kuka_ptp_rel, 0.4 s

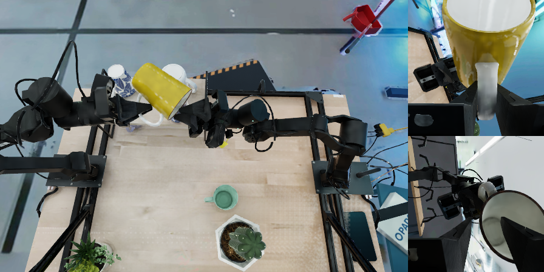R joints -17 112 70 72 -24 -79, 90 76 379, -16 88 45, 3 -45 89, 35. L joints 20 49 61 -15 10 -72, 78 149 426, 17 -98 -7, -29 -12 95, 13. Camera -171 5 899, 36 2 -93, 3 -100 -1

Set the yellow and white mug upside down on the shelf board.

R: PTP_REL {A1 -1.49, A2 -2.38, A3 -6.24, A4 4.20, A5 -1.30, A6 0.85}
R: GRIP(35.8)
L: PTP_REL {A1 5.25, A2 -3.58, A3 -1.31, A4 -9.10, A5 1.28, A6 8.05}
L: GRIP(0.0)
